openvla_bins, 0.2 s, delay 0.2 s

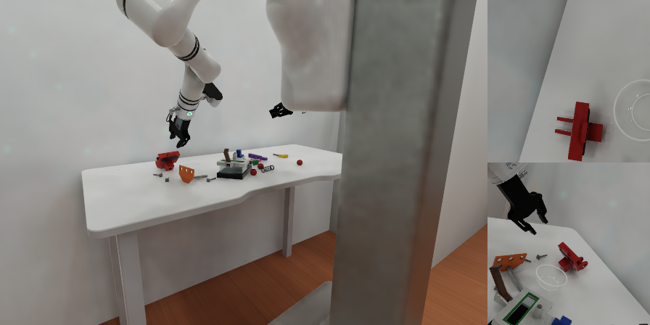R 116 -191 976, -90 40 16, -12 -59 80, 23. L -228 -76 854, -38 51 77, 61 77 -21, 33. Camera 273, 0 -97 -24

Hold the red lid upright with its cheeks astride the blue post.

128 128 128 128 128 128 99 119 131 135 111 125 141 140
